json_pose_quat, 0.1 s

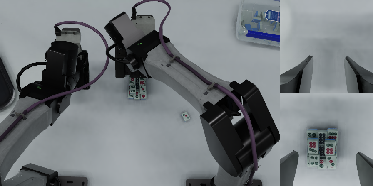R 318 -5 68, 41 1 -91, 1 -100 -1, 75. L 309 171 67, 69 0 -72, 0 -100 -1, 40. Camera -10 -15 860, 32 1 -95, 2 -100 -1
{"right": {"position": [0.318, -0.005, 0.068], "rotation": [0.006, -0.978, -0.006, -0.209], "gripper": 0.075}, "left": {"position": [0.309, 0.171, 0.067], "rotation": [0.002, -0.928, 0.002, -0.372], "gripper": 0.040}}

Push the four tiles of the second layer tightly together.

{"right": {"position": [0.332, 0.003, 0.095], "rotation": [0.020, -0.930, 0.016, -0.367]}, "left": {"rotation": [0.002, -0.928, 0.001, -0.372]}}
